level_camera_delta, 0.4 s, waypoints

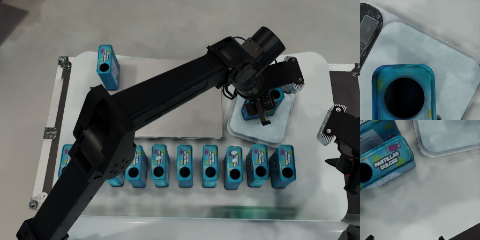R 287 696 192, -35 91 21, 50 0 86, 44. L 161 745 336, 42 90 8, 19 0 -98, 35. Camera 872, -4 93 36, 100 4 0

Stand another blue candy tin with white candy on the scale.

R496499498499501502499 L504512500500501498488
